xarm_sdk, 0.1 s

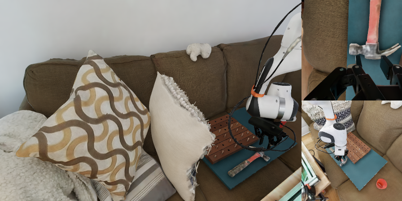R 306 -117 133, -20 -3 -98, 97 11 -21, 37. Camera 1 733 880, 70 -37 -60, -43 -90 5
arm.set_servo_cartesian([306.1, -116.8, 132.8, -168.1, 0.2, 96.6])
arm.set_gripper_position(360)

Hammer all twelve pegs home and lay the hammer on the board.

arm.set_servo_cartesian([304.3, -97.0, 106.2, -168.2, -0.2, 96.5])
